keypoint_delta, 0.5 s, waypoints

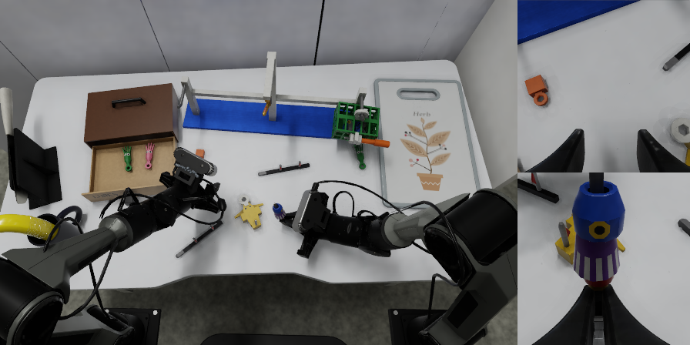R 29 806 232, -77 55 30, 36 -1 93, 5. L -148 759 305, 32 76 56, 86 1 -50, 37. Camera 844, -4 92 40, 100 4 0

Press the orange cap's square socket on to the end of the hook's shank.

R500500500502500504498500496 L488538548442485559436486512
